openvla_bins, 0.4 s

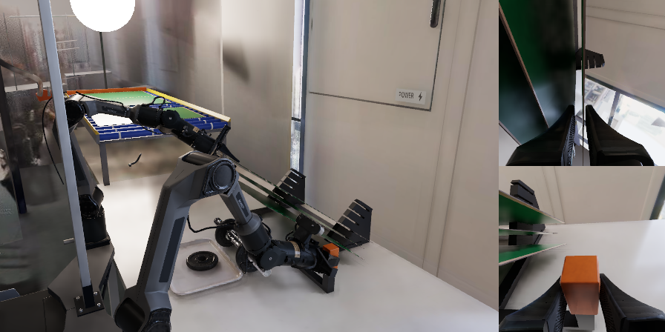R 202 230 990, 78 20 59, 52 30 -80, 31. L -46 -12 1168, 84 52 15, 52 -85 1, 11. Camera 610, 0 -96 -29

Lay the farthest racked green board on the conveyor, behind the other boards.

128 128 128 128 128 128 0 133 131 131 127 128 129 0
